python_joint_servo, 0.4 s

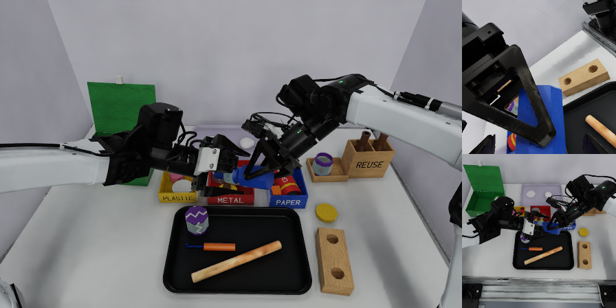R joints 38 109 103 -64 -49 10, 253 -41 248, -27 74 -61, -47 45 76, 44. L joints -48 93 67 3 37 53, 248 -13 262, 5 -95 -32, -78 16 -60, 74. Camera -169 5 677, 75 0 -66, 1 -100 1
right.servo_j([0.655, 1.894, 1.804, -1.117, -0.855, 0.181])
right.gripper.move(0.044)
left.servo_j([-0.833, 1.624, 1.176, 0.044, 0.653, 0.927])
left.gripper.move(0.074)

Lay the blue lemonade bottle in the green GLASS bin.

right.servo_j([0.655, 1.894, 1.804, -1.114, -0.853, 0.181])
right.gripper.move(0.000)
left.servo_j([-0.871, 1.706, 1.220, 0.084, 0.603, 0.911])
